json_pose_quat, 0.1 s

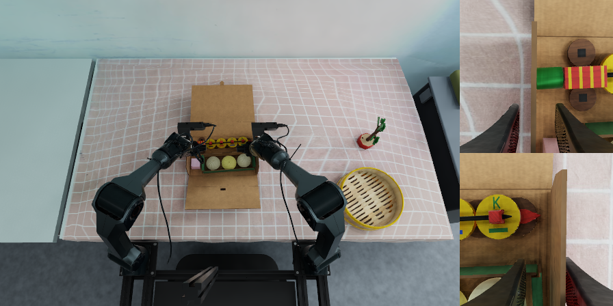R 382 -114 45, 32 2 -95, 3 -100 -1, 27. L 382 137 45, 31 -1 -95, 0 -100 1, 28. Camera 6 -21 1016, 35 0 -94, 0 -100 0
{"right": {"position": [0.382, -0.114, 0.045], "rotation": [0.007, -0.987, -0.015, -0.161], "gripper": 0.027}, "left": {"position": [0.382, 0.137, 0.045], "rotation": [0.003, 0.988, 0.002, 0.157], "gripper": 0.028}}

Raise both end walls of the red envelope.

{"right": {"position": [0.385, -0.120, 0.064], "rotation": [0.045, -0.986, -0.003, -0.158], "gripper": 0.032}, "left": {"position": [0.384, 0.141, 0.064], "rotation": [0.042, 0.987, 0.013, 0.156], "gripper": 0.032}}
